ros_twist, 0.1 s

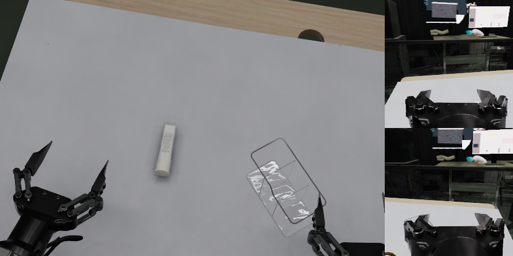R 421 -195 171, 95 17 -26, 18 -98 0, 88. L 414 202 158, 95 -14 -27, -15 -99 0, 88. Camera 111 -27 1032, 39 8 -92, 19 -98 0

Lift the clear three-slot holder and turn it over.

right_twist: {linear: {x: -0.026, y: 0.020, z: -0.035}, angular: {x: -0.06, y: 0.08, z: 0.33}}
right_gripper: {position: 0.088}
left_twist: {linear: {x: 0.000, y: 0.000, z: 0.000}, angular: {x: 0.00, y: 0.00, z: 0.00}}
left_gripper: {position: 0.088}
